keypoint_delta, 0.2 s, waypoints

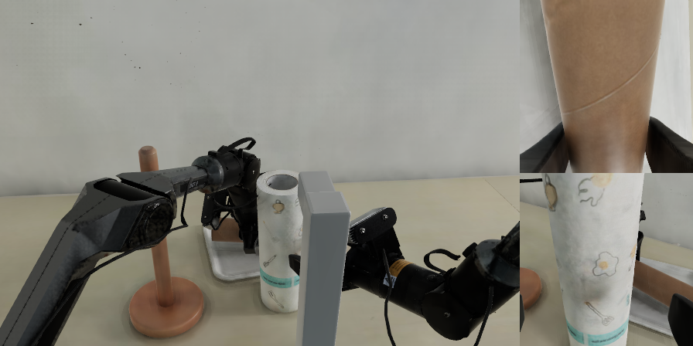R 96 448 551, -61 22 76, 78 0 63, 100. L -2 566 753, 17 90 40, 7 -41 91, 50. Camera 613, 0 50 87, 100 0 0

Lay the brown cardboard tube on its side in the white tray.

R493500502498496500498496500 L499508500501503493503497507
